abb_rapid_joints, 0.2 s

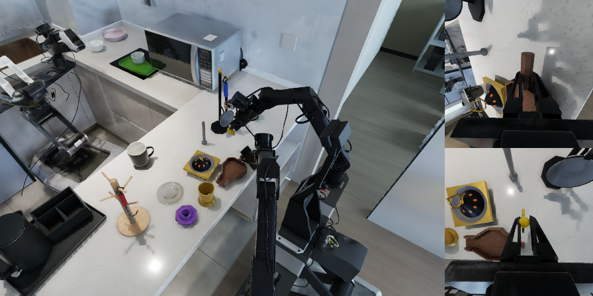R joints 25 124 -111 41 -12 22, 461 -147 167, 57 4 -82, 0 -100 -5, 15. L joints -59 144 -108 12 28 48, 370 -116 45, 69 -22 -69, -71 -1 -70, 18. Camera -49 611 996, 41 -55 -73, -80 -60 1
T_ROB_R: MoveAbsJ [25.2,124.0,-111.1,41.4,-12.5,22.4], vmax, fine, tool0;
T_ROB_R: g_MoveTo 14.7;
T_ROB_L: MoveAbsJ [-58.7,144.3,-108.0,12.4,28.5,47.7], vmax, fine, tool0;
T_ROB_L: g_MoveTo 17.9;

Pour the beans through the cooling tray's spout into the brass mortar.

T_ROB_R: g_MoveTo 0.0;
T_ROB_L: MoveAbsJ [-58.8,146.1,-105.9,8.7,29.2,48.0], vmax, fine, tool0;
T_ROB_L: g_MoveTo 0.0;
